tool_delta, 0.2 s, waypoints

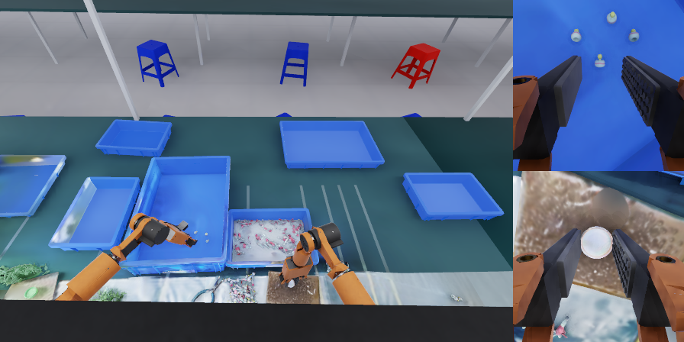R 143 930 297, -1 100 1, 97 1 23, 28. L -247 914 453, 22 93 31, 82 -1 -58, 35. Base. Camera 971, 1 74 67, 100 -2 0

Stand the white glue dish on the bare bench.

R486535483500500500472 L508499462500500500501 B500500500
